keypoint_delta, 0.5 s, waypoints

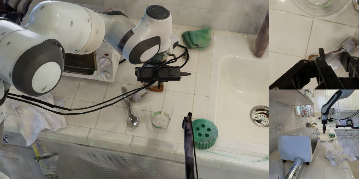R 71 1041 827, 1 100 1, -100 1 -1, 31. Camera 1151, 0 79 61, 100 0 0

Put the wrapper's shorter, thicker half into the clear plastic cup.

R511449457495466379558465371
